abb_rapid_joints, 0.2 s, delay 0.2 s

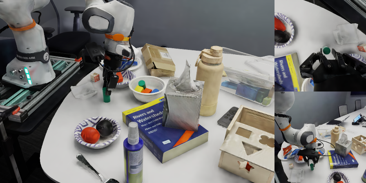R joints -4 7 4 -159 -21 154 -16, 322 -12 51, -20 -16 -97, -59 81 -1, 46. Camera 689 -820 577, -24 82 -52, 96 28 0
MoveAbsJ [-4.1,7.4,4.4,-158.6,-21.0,153.7,-16.2], vmax, fine, tool0;
g_MoveTo 46.2;

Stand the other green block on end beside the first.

MoveAbsJ [-4.2,7.0,4.5,-158.5,-20.7,153.2,-16.4], vmax, fine, tool0;
g_MoveTo 45.9;
